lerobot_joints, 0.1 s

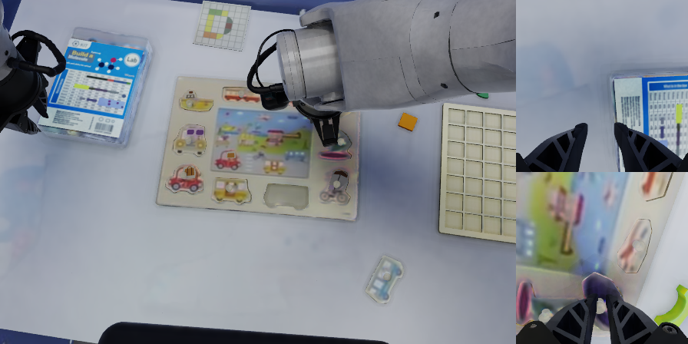R joints 21 -82 -56 -91 63 33 20, 455 -78 51, 24 -7 -97, 95 24 22, 10. L joints -46 -60 92 -99 129 3 37, 379 333 104, 0 0 -100, 98 -18 0, 24. Camera 81 -4 794, 33 2 -94, 7 -100 0
{"right_j1.pos": 21.3, "right_j2.pos": -82.4, "right_j3.pos": -56.4, "right_j4.pos": -90.7, "right_j5.pos": 63.4, "right_j6.pos": 33.4, "right_j7.pos": 20.0, "right_grip.pos": 12, "left_j1.pos": -45.8, "left_j2.pos": -60.0, "left_j3.pos": 92.1, "left_j4.pos": -98.5, "left_j5.pos": 128.9, "left_j6.pos": 3.3, "left_j7.pos": 36.8, "left_grip.pos": 29}

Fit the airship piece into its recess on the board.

{"right_j1.pos": 16.5, "right_j2.pos": -79.9, "right_j3.pos": -53.4, "right_j4.pos": -80.7, "right_j5.pos": 73.8, "right_j6.pos": 38.8, "right_j7.pos": 22.4, "right_grip.pos": 0, "left_j1.pos": -45.8, "left_j2.pos": -60.0, "left_j3.pos": 92.1, "left_j4.pos": -98.5, "left_j5.pos": 128.9, "left_j6.pos": 3.3, "left_j7.pos": 36.8, "left_grip.pos": 29}
